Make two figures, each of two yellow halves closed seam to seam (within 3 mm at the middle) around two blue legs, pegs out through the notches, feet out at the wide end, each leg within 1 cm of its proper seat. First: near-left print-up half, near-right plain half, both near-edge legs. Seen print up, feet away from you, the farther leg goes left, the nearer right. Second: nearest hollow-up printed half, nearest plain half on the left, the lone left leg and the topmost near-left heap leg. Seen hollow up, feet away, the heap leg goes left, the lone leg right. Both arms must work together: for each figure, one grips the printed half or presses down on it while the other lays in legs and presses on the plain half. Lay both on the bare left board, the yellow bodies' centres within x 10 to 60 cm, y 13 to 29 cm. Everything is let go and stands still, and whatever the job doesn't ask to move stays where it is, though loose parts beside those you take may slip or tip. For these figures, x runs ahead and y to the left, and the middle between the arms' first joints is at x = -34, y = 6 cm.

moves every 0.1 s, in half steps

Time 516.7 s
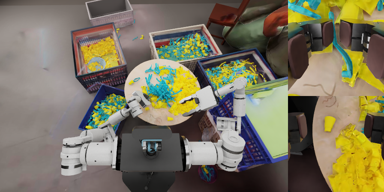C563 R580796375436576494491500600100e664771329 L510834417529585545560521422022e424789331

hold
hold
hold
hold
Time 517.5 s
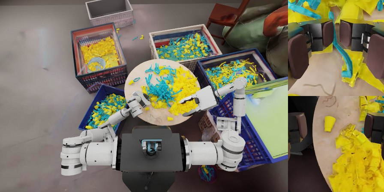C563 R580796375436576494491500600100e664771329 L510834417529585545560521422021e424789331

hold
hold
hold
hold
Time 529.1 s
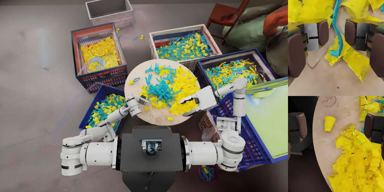C563 R580796375436576494491500600100e664771329 L504833411524589539585500447035e422786335

hold
L500504500
L500506500
L500506500
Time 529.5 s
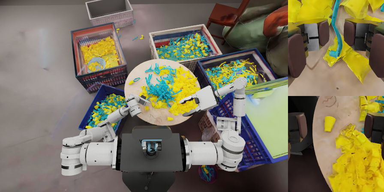C563 R580796375436576494491500600100e664771329 L505833411525589539585500447036e422787334

L500504500501500499505
L500504500
L500504500
hold
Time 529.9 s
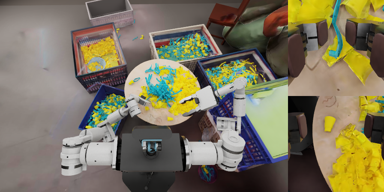C563 R580796375436576494491500600100e664771329 L504834411525588540585500447038e422787334

hold
hold
hold
hold
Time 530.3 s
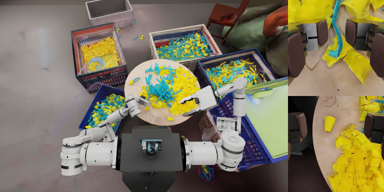C563 R580796375436576494491500600100e664771329 L505834411525588540585500447038e422787334

hold
hold
hold
hold
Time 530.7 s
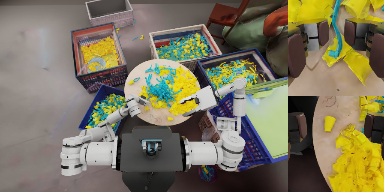C563 R580796375436576494491500600100e664771329 L505834411525588540585500447036e422787334

hold
hold
hold
hold
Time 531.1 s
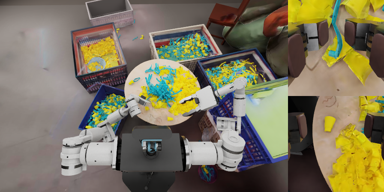C563 R580796375436576494491500600100e664771329 L505834411525588540585500447037e422787334

hold
hold
hold
hold
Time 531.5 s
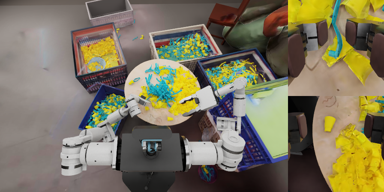C563 R580796375436576494491500600100e664771329 L505834411525588540585500447038e422787334

hold
hold
hold
hold
